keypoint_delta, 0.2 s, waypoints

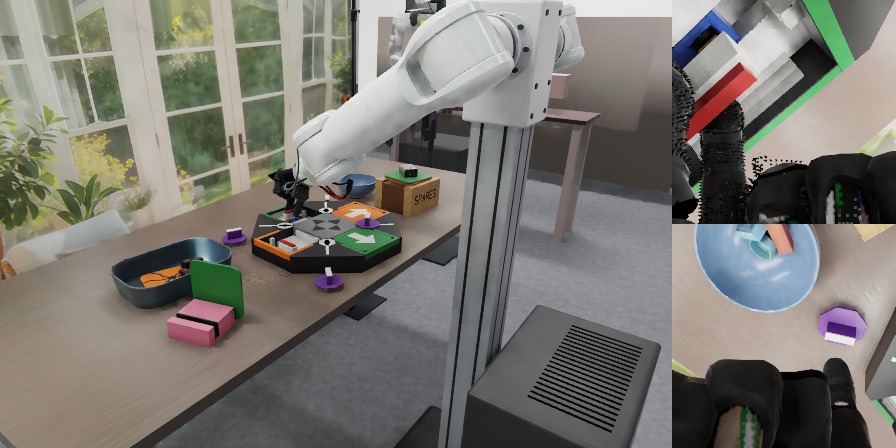R 128 348 1484, 12 96 -24, 90 -21 -39, 62, tips -30 -116 199, -12 -185 200, 0 -131 118, 8 -123 102, 20 -127 101. L -120 507 1320, 1 100 0, -72 1 69, 14, tips -24 147 188, -8 156 177, -19 132 96, -3 134 89, 8 132 78. Camera 550, 0 38 92, 100 0 0

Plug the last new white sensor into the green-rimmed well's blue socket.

R500500500496500502504499498t500500500i500500500r500500500l500500500 L499504500511499490491499510t500500500i500500500m500500500
